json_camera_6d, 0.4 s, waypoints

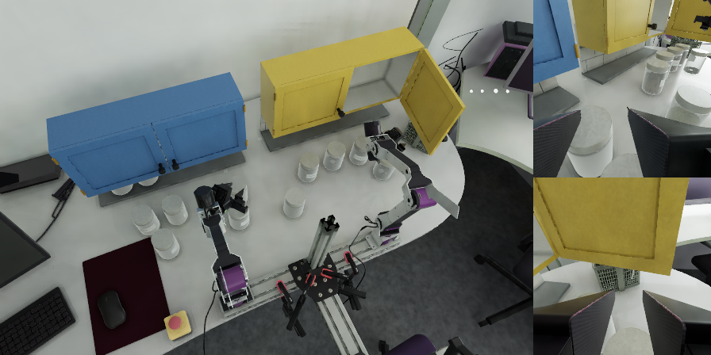R 527 -138 1353, 77 -17 62, 49 77 -40, 30. L -112 39 1271, 44 -47 76, 88 41 -26, 46. Camera 1273, 1 -53 -85
{"right": {"position": [0.527, -0.138, 1.353], "rotation": [0.407, -0.614, -0.677, 0.495, 0.771, -0.401], "gripper": 0.030}, "left": {"position": [-0.112, 0.039, 1.271], "rotation": [0.189, -0.784, -0.592, 0.876, 0.406, -0.258], "gripper": 0.046}}

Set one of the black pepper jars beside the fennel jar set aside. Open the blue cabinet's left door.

{"right": {"position": [0.486, -0.119, 1.380], "rotation": [0.659, -0.494, -0.567, 0.205, 0.844, -0.496], "gripper": 0.088}, "left": {"position": [-0.252, 0.035, 1.258], "rotation": [0.007, -0.744, -0.668, 1.000, 0.019, -0.012], "gripper": 0.046}}
